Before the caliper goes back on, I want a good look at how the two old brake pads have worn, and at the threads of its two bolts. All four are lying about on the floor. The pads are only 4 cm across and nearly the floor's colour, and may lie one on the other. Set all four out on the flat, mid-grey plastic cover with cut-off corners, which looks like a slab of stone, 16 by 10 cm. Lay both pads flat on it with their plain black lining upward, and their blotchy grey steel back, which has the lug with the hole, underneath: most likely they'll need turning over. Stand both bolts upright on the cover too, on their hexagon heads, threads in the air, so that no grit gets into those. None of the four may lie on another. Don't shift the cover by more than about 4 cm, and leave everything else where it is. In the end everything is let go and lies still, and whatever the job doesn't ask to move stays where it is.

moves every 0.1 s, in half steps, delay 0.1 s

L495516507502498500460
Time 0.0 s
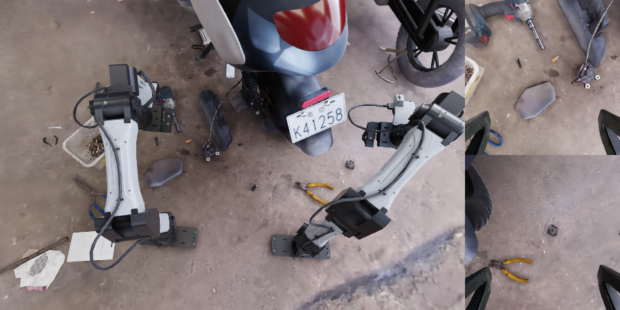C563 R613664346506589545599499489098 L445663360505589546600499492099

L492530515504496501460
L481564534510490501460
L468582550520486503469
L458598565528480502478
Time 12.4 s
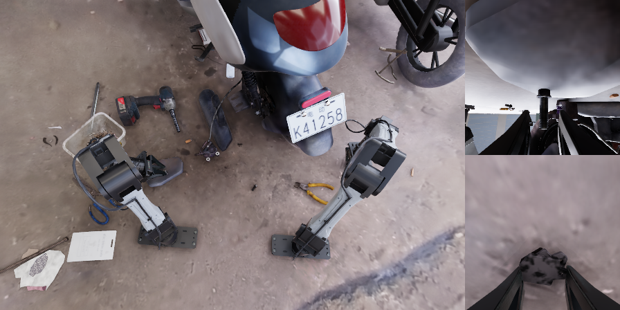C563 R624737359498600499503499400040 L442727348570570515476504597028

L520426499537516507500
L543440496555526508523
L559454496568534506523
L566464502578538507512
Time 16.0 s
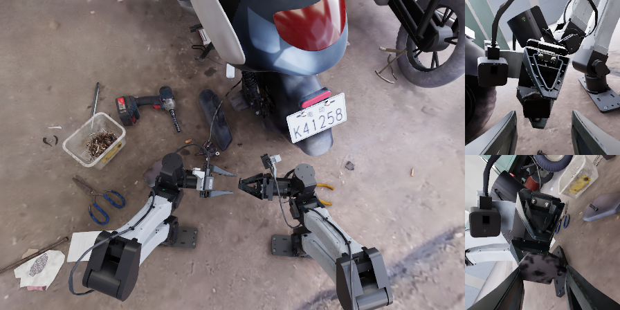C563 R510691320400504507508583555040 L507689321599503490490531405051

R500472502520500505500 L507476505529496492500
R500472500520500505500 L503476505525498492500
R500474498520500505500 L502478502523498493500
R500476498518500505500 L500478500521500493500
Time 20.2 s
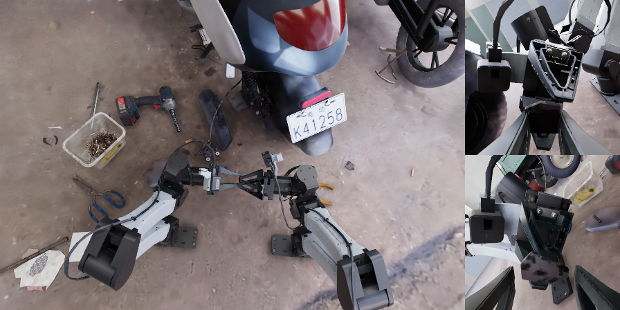C563 R510687320400501508506577563056 L512685322600501492492542409029

hold
R502502502
hold
R516504500 L496504499
R528504500 L492504501498498502500
R549508499496506499500 L482512510497492506500
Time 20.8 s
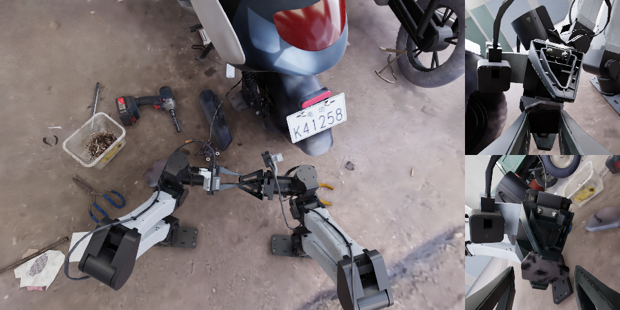C563 R510686320400501509507577563056 L512685322600501492492542409029

R561518495494510497500 L473522518494488511500
R563534495489518494500 L465536531493480519500
R559550494483524493500 L464546537490476525500
R557564500475532492500 L462548541489474531500
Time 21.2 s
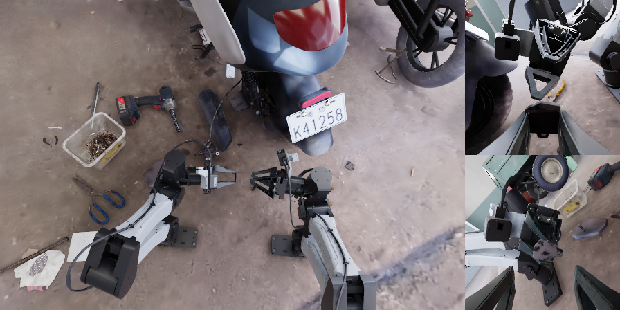C563 R520685323402502522516574565056 L508688326600505501498540408029

R560570507471540492500 L459554545489472537500
R565570511469548491500 L449560545487470545500
R572566517467554489500 L440566540487468551500
R584556520466560485500 L422572535483468558500
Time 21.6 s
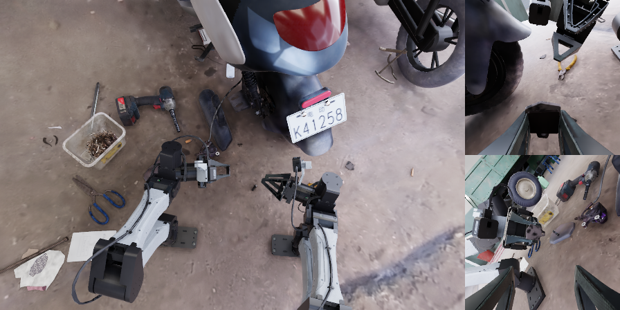C563 R531692326411509545534578553056 L501693335596522516507536407029

R592554521464562481500 L409574529480470566500
R603556517459560476500 L389572524477474573500
R611562514451558475500 L377568514474478579500
R622562512443550472500 L362564504470484583500
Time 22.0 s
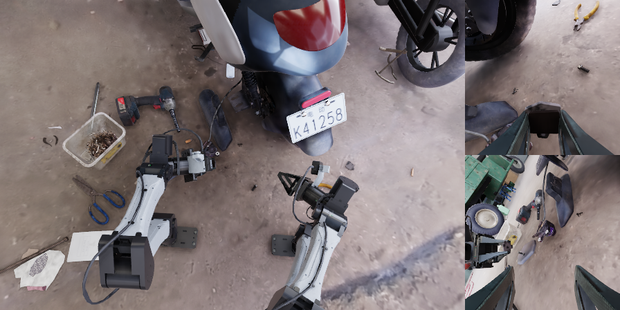C563 R548697332435526572557579523056 L487702344579552531515533407029

R626562508440542469500 L353558495466490584500
R632562509438530469500 L344554486462496581500
R636564510436524470500 L341548479460498579500
R640566512435516472500 L340550473459502577500
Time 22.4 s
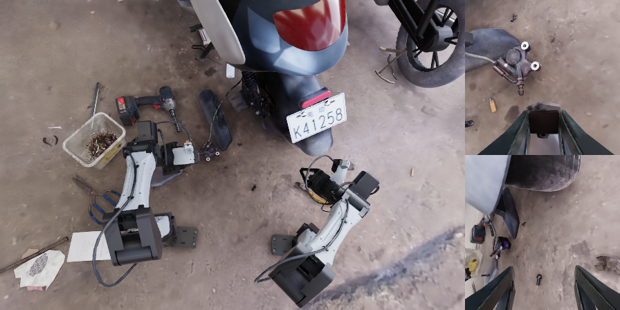C563 R570704336459556572568571484056 L464709350548583529514526404029

R641566514433510474500 L343550469455506572500
R638566522435506474500 L360560465454508564500
R635566528433504474500 L374566465455510558500
R628570535431504474500 L410564467464510541500
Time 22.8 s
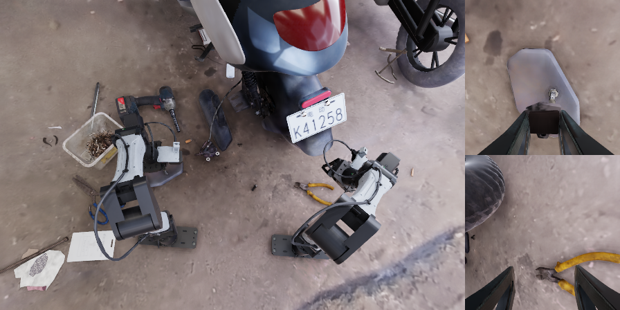C563 R594713342472581551574552458056 L441718349515598512509511401029

R620570540429506474500 L437556477476510529500
R609566542429508472500 L466536483486508516500
R602564537427512471500 L485526480489506506500
R576554519439514475500 L497514479492504501500
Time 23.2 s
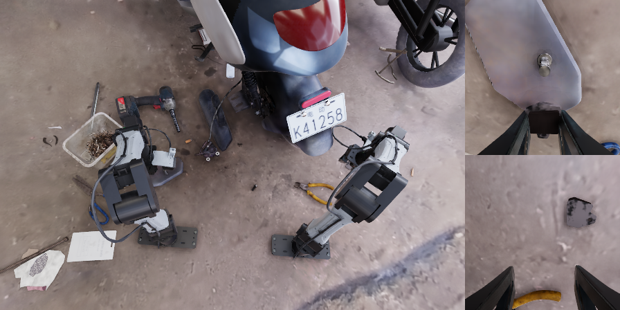C563 R615722354488596524581524446056 L431726348500600502505502400029

R552544502448514480500 L501510478490504499500
R522532475463512491500 L503510476490504497500
R504520470474510498500 L506508475488504496500
R494518471481508503500 L506508475489502494500
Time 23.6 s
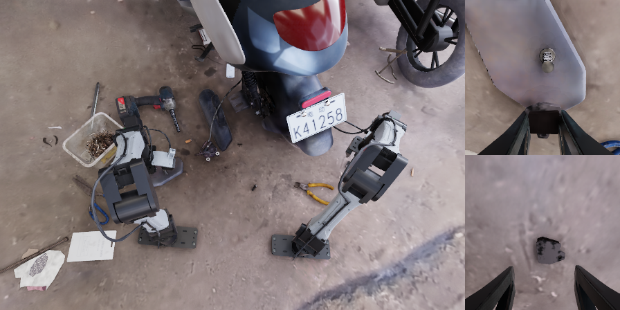C563 R625727359501600505581503441056 L430727349498600503505503400029

R489516476485506506500 L506508473489502494500
R489516480489504508500 L508508475489502494500
R488516484489504508500 L507506479491502495500
R490516486491504507500 L506502487494502497500
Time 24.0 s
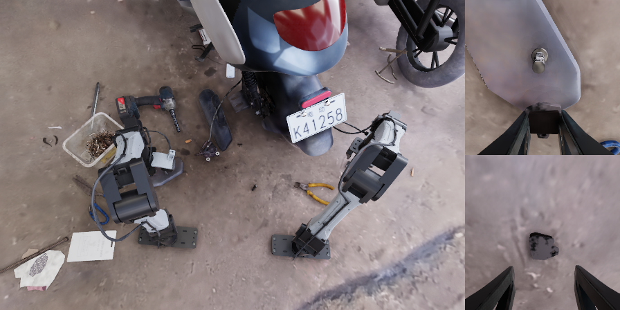C563 R625727357501600501580500440056 L430727347498600500504500400029

R493512491493502505500 L505500493
R495504495 L505500497
hold
hold
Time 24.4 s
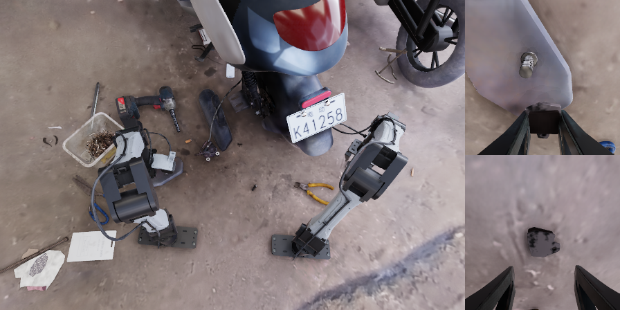C563 R624729356498600498579500439056 L430728345499600497503497400029

L502498502
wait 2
L501498504
L501496504
L499498504
L499498504
R502510500 L499504504
R504520501 L499510506
R504538501 L497524506
R506554501502498500500 L497532508
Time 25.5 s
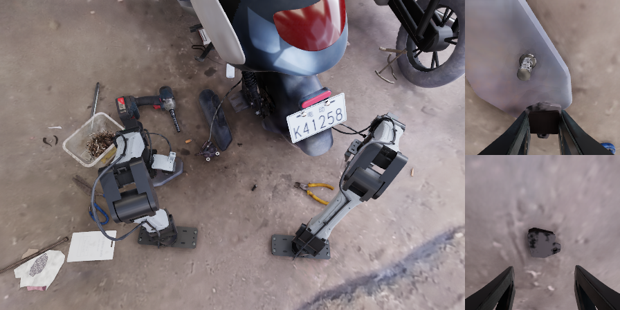C563 R624730356498600498579500439056 L431729345500600497503498400029

R503556496 L497534508
R503550496 L497530510
R504532499 L497522510
R504520501 L497514508
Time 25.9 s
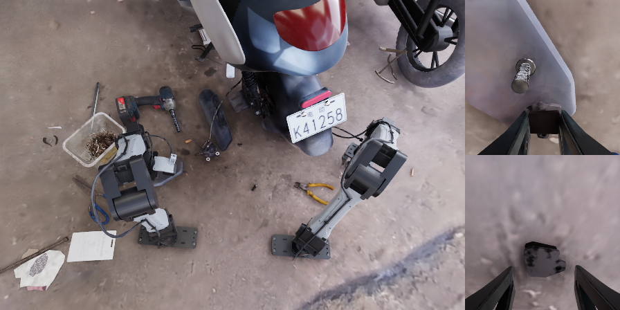C563 R624737356498600497579500439056 L431732345500600498503498400029

R502514498 L497512506
R499512494 L499510504
R497512492500498502495 L500510502498500500517
R497512490498498502495 L500510502496500499517
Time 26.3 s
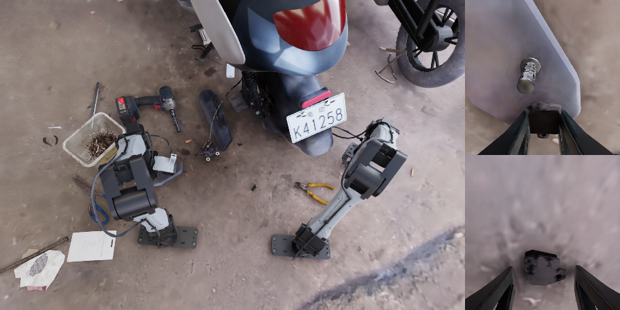C563 R624738357499600499579500439055 L430733346499600499503499400031

R497508493498498502490 L498510500498500500511
R499506496500498500490 L498506502
R499506496500498500490
R499504496498498500490
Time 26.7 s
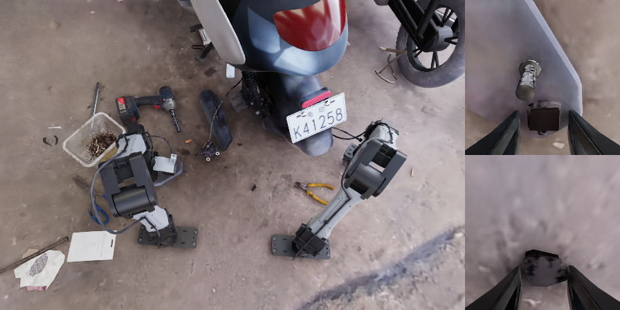C563 R624738357499600499580500440042 L430734346499600498503498400045

R497504495498500502490
R497506495498500502490
R497504493498500502495
R497504495498500502495
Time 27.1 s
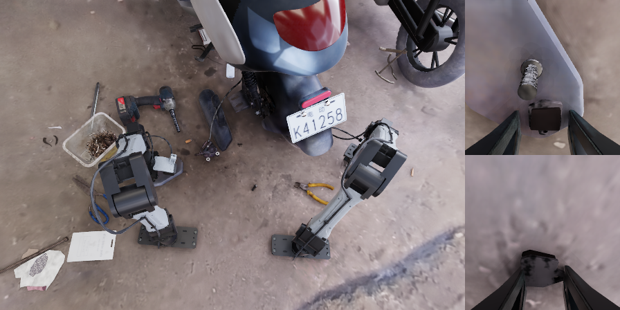C563 R624738357499600499580500440036 L430734346499600498503498400045

R495496493500500502495 L500498498
R493486493500500502505
R473466478508502511500 L500484498
R455446463515504520500 L500470498
R422430440529506535500 L510444499501498494500
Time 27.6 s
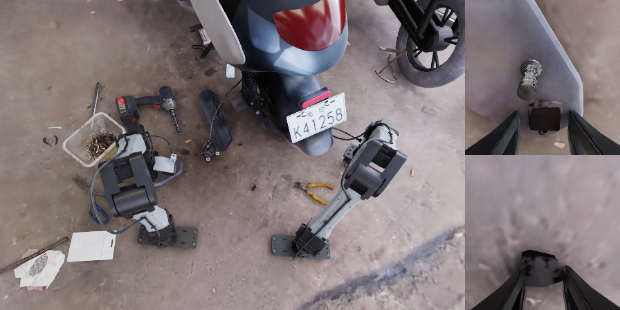C563 R622738355497600499580502440036 L430734346500600498503498400045

R404416436545510541500 L520420503505496491500
R384414439556510543500 L556412502511490477512
R375418454563510541500 L592416493513484464512
R368430475565508542500 L630434482512478445506
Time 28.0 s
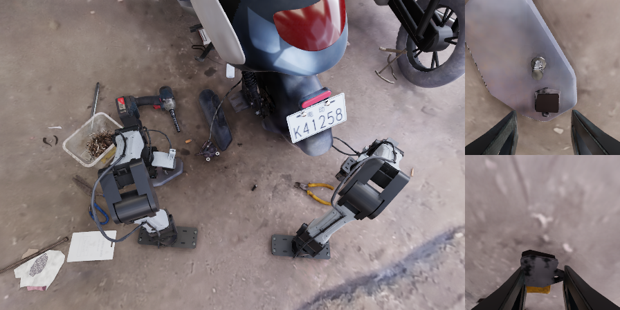C563 R607731340477596514572527436036 L434725347505600501505501400053

R364438488565506540500 L652442480514474433500
R360446502563504539500 L663450477511472423500
R357446510561504541500 L670456472508472418500
R356446517556500545500 L667452476505474412500
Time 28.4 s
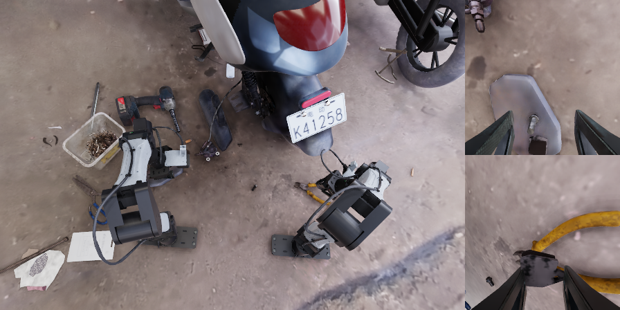C563 R584727332459583537561555443036 L455718344532594510514506401056

R354446519552498548500 L665448479503476408500
R354442517547492553500 L654438484502478405500
R355440513540488556500 L645428487502484403500
R359428510536480560500 L627418486500490405500
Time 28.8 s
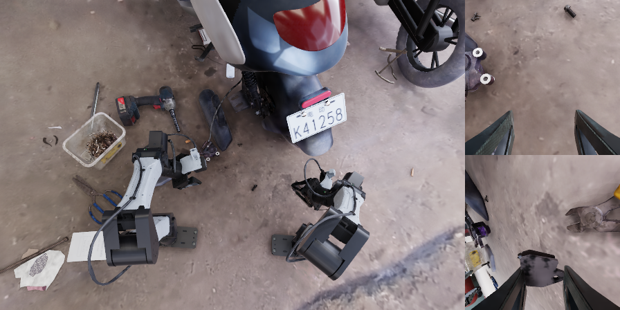C563 R559725330441564548548577458036 L478714337565575514525497403056

R362420504531474563500 L613410486500498405500
R375406500527468563500 L593404483497506413500
R383396495524464560500 L580400479498512419500
R396382493523460554500 L562396477498518429500
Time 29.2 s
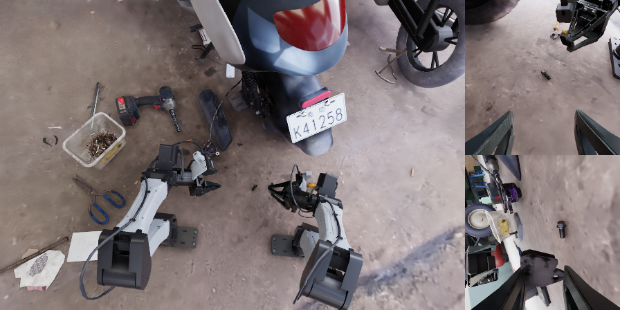C563 R537719326419541542532591472036 L494708332589543514524483404056

R402374490523456550500 L548398473499522437500
R415364488524458544500 L535398471502526448500
R421358485526460540500 L528402464502528456500
R431358486529464537500 L522410463505528464500
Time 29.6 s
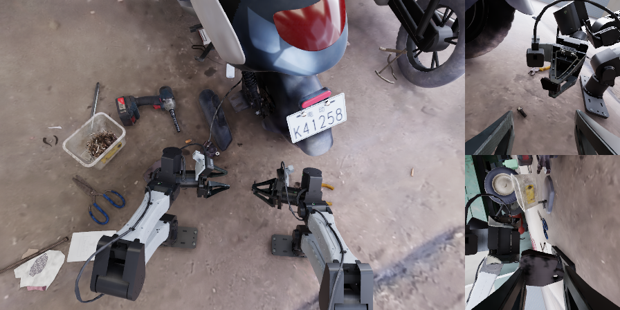C563 R521707323405520524516597482036 L502698328598517505510472405056

R438362485530468533500 L517418464508526471500
R451384491529478526500 L518434472509518479500
R462402495525486520500 L523448479510512485500
R477420503524494516500 L522462487512506490500
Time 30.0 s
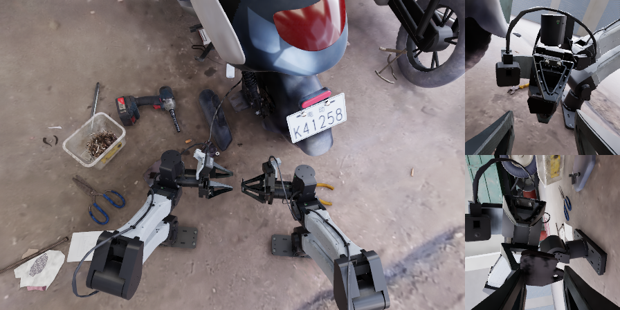C563 R512696320401507509506599488036 L505690323600504494495469405056

R489432506525498512500 L521472497511500492500
R495440509523500509500 L511480506511496494500
R497446508521500509500 L507482507511494495500
R497448508521500507500 L503482508511494495500
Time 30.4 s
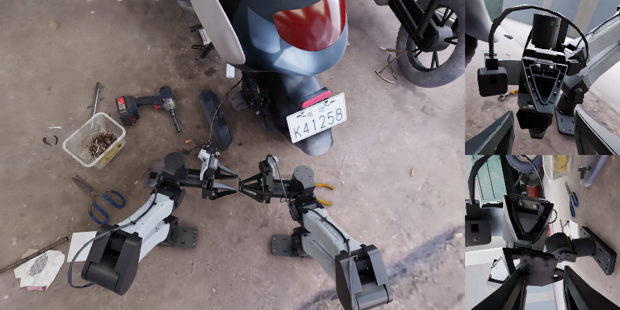C563 R510693319400504507503599489036 L508688321599502489491469405056

R497450506519500507500 L501482506511494495500
R497456504517500507500 L501482506511494495500
R498470500514500504500 L501482506511494495500
R498488500506500503500 L501484504508496497500
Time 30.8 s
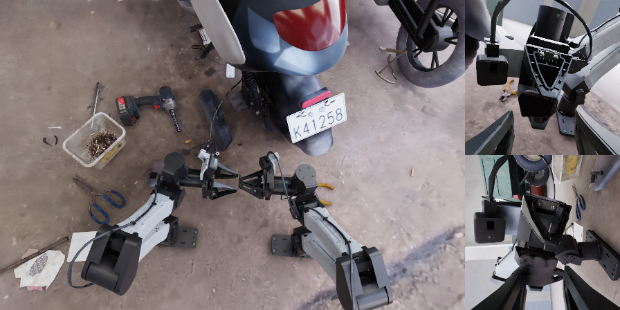C563 R510687320400501508501600497036 L508688322600502490492470405056

L501490504507498497500
L500492502
R500504502 L500496502
R500506500
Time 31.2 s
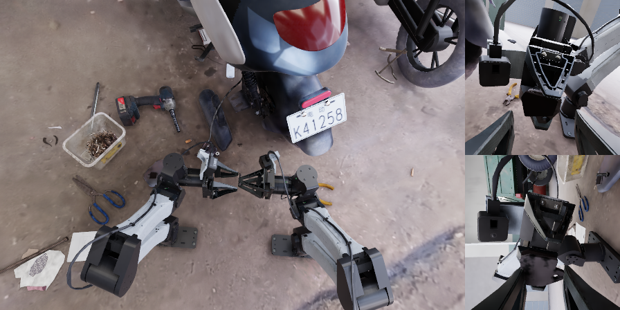C563 R509686320400500508500600499036 L508686322600501492492474404056

R500506500
R500504500
R500504500
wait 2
L504500501
L508498501
L514498504
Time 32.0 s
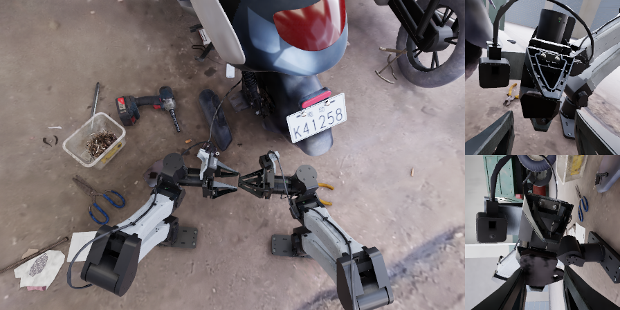C563 R509686320400500508500600498036 L508687322600501492492474404056

L519494507
L517490509
L515486510
L509484509506496499500
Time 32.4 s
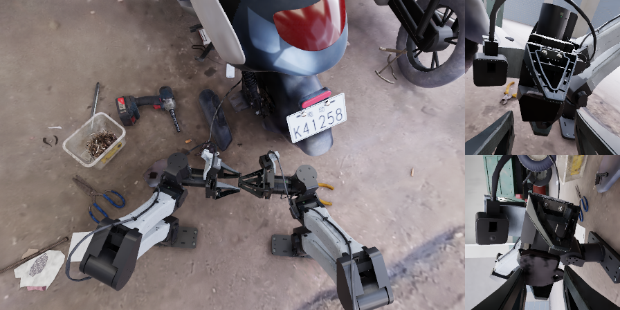C563 R509686320400500508500600498036 L511688322600502490491472405056

L505488509504496499500
L503490507504498499495
L501492504504498501495
L501492504504500501490
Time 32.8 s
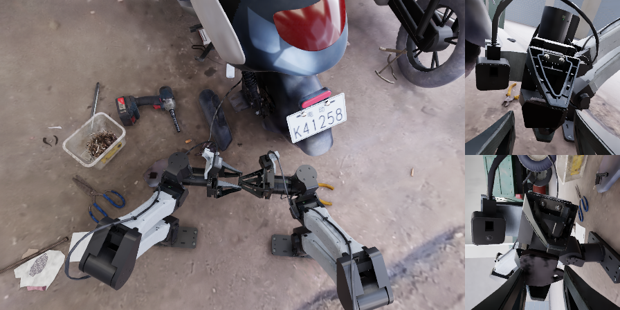C563 R509686320400500508500600498036 L511687322600502492492472404053

L501492504504500499490
L502492502504500499490
L502496500502500500490
L500498500502500500490
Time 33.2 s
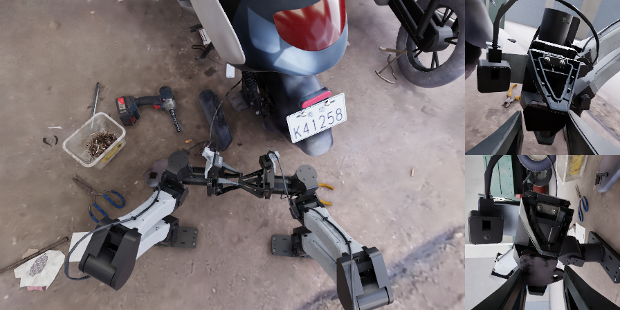C563 R509686321400500508500600498036 L512686323600502492492473404039

L500498502502500500490
L500498502502498500490
L500498500502500500495
L500498500502500500495
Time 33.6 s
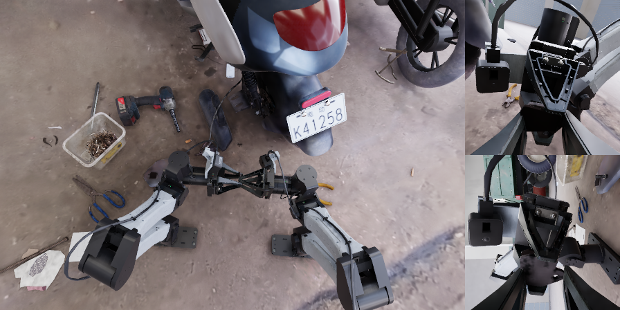C563 R509686321400500509500600498036 L512686323600502491492473404035

R500502498500500500516 L500498502502498498495
R500502498500500500516 L500498502502500498505
R500502498500500500511
hold
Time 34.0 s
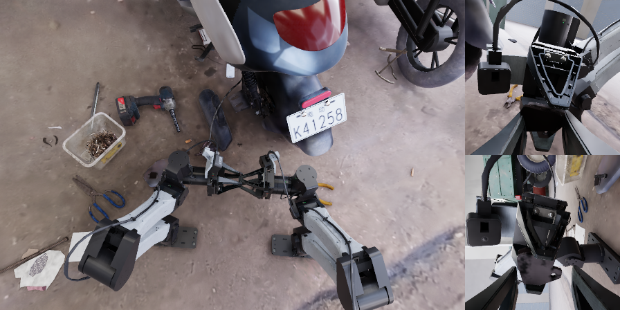C563 R509686321400500509500600498051 L512686323600502492493474404035

hold
hold
hold
R502498498
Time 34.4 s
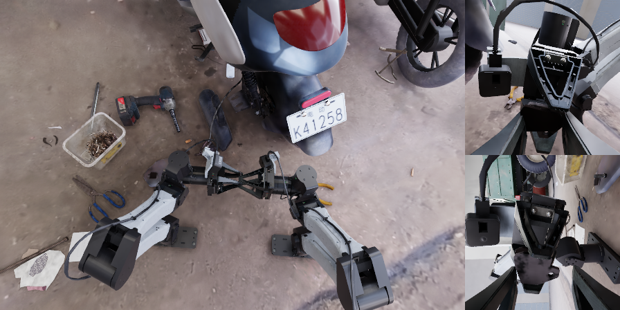C563 R509687321400500509500600498051 L512686323600501492493475403035

R516500498 L496506499496500501500
R531500496502498498500 L492508501495498503500
R533512495507496495500 L482520512495492509500
R530522490515494492500 L474532525492486515500
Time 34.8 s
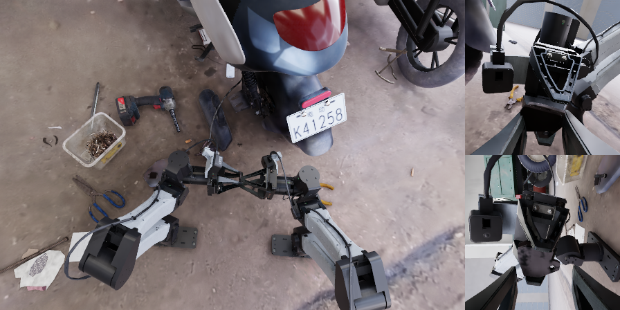C563 R512686320400500509500600499051 L512686324600502493494475403035

R504538486526488488495 L470550538490480525500
R488546486537486483495 L471562544489476533500
R475552490546486478490 L465576547488472543500
R471552494552486473490 L459586549486470553500
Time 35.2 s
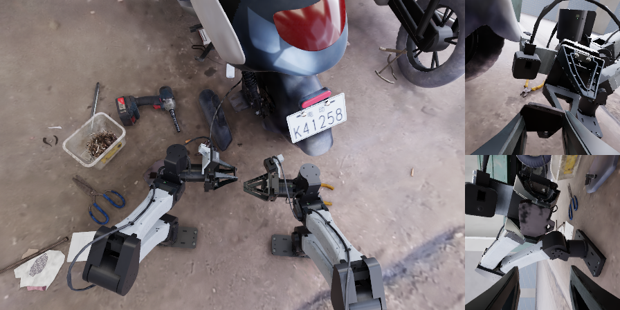C563 R513692318400505504505599510045 L507690330599512504507473404035

R471554502559486468490 L442594550483470564500
R475558504562486465490 L429600546481470572500
R479562503567482459493 L407602541478474582500
R484564502569478453500 L394602531475480589500
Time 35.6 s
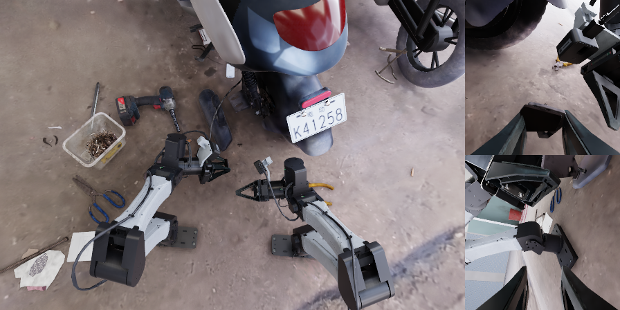C563 R508700316402520497517592534031 L500700342590539520531475408035

R491564505570472450500 L377596525472486595500
R497564506571466446500 L366590517470492597500
R505564507569460441500 L351582509466498596500
R511562506567454439500 L344576506462500596500
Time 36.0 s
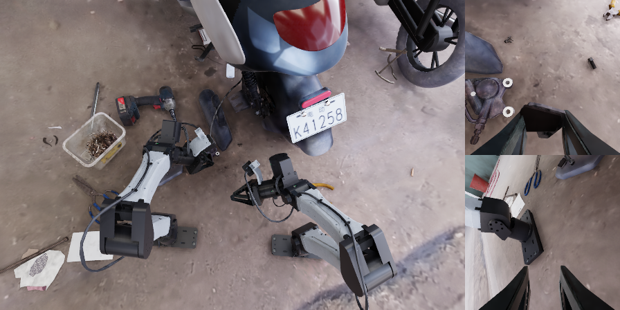C563 R505709316410543493529571565029 L483711352562575523550485415035

R521556507563450438500 L338566501460504593500
R527554510560448438500 L337560498458506593500
R535550511558444438500 L358558491460506579500
R539546512554442437500 L379558484464506566500
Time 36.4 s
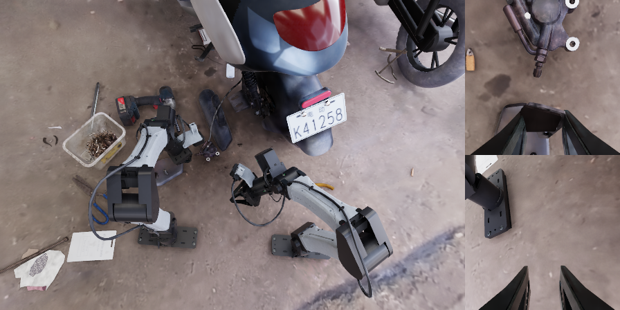C563 R506716317428569491525538589029 L461720359523597512555497417035

R544540517550440436500 L419552472472506542500
R546536519548438436500 L450542470480504525500
R549534521546438436500 L473524474486504512500
R553530522544436436500 L486516472487502506500
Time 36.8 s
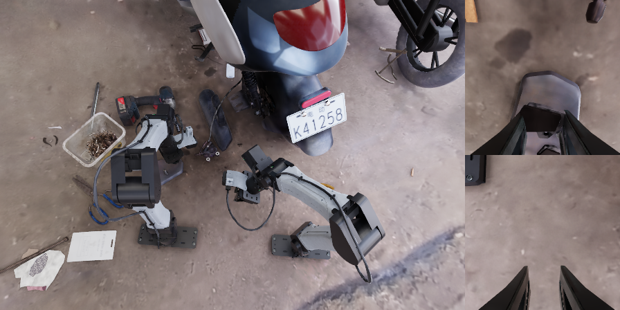C563 R509721320453588494504509600029 L450727361501600504554502416035

R555526524540436433500 L491516466485500504500
R555522528540436433500 L493516465484500502500
R556518530538434431500 L495516465484500500500
R558514531536434431500 L495516463484500500500
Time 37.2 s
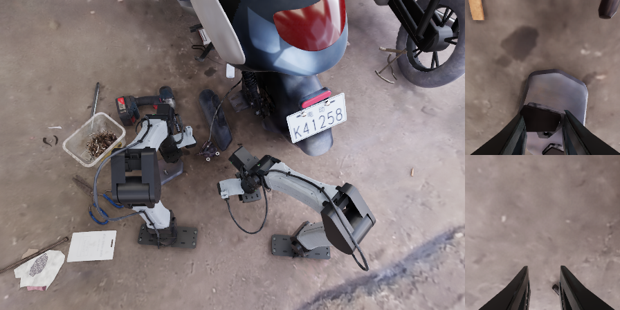C563 R514725324481598504472490596029 L449727361499600505553504415035

R558510533535436428500 L497514465486500500500
R556506534535436428500 L498508473488500500500
R553502536532438430500 L500502484492500501500
R553498538530440430500 L499500492
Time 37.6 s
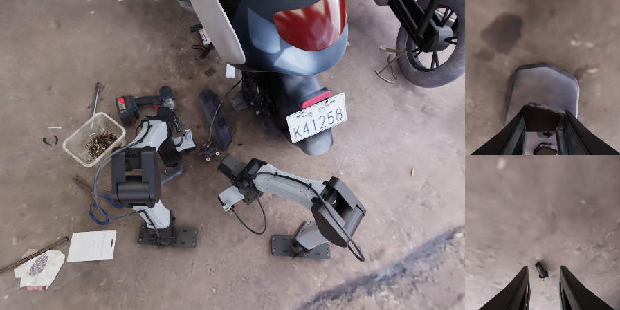C563 R519728328506598521440487579029 L448729357499600499553499415035

R548496533525452439500
R541496526520462448500
R534496517511476463500 L499498504
R529498508504486472500 L501498504
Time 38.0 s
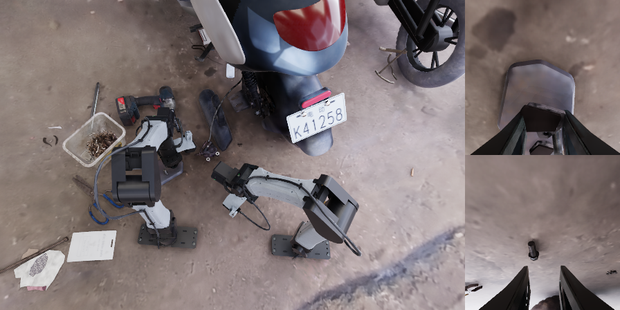C563 R522727332521591537422493562029 L448729356499600497553498415035

R526502504501492480500 L499498504
R522504499499494482500 L499498504
R523504497496496483500 L501498504
R523504495496496485500 L501498504
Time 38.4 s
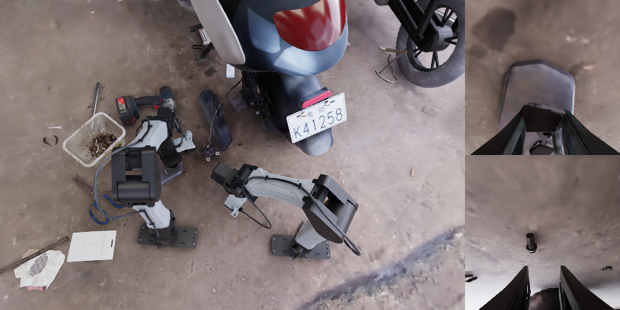C563 R523726334524589540420495559029 L448729356499600497553498415035

R519504495496498487500 L501498504
R517502494497500490500 L499498504
R513502496497500493500 L499498504
R507500497 L499498504
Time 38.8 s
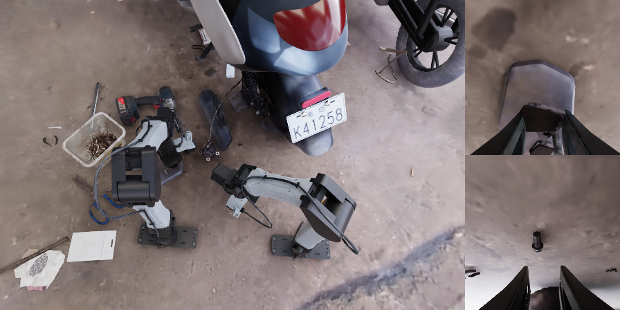C563 R525727333528588539419500558029 L448729356499600497553498415035

L501498504
L499498504
hold
hold
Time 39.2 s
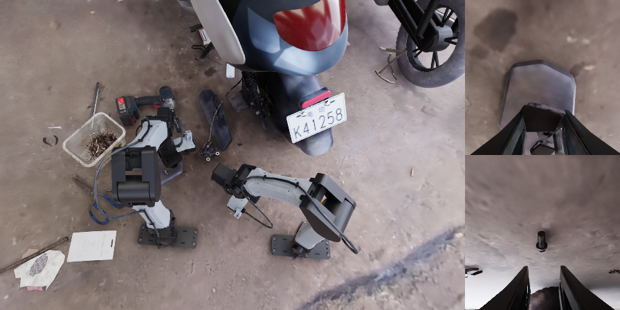C563 R526727333529588539419501558029 L448729357499600497553498415035

hold
R500510500 L500506500
R502520500500502500500 L502512500
R504536503 L502524498
R501550504502504502500 L503534496
R499548508501504504500 L501536492
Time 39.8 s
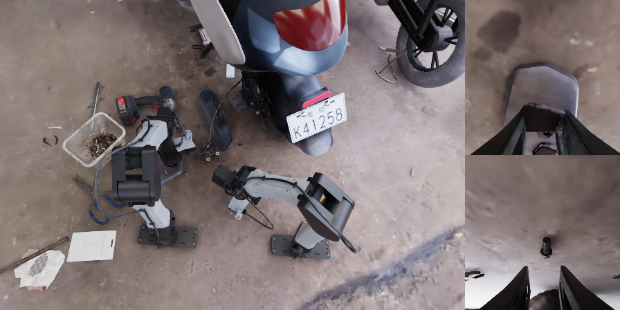C563 R527730332530588538419503558029 L448729357499600498553499415035

R496540512503504507500 L501532490
R490524515505504507500 L501522494
R488514510505502507500 L503516494
R489508508503502505500 L501514492
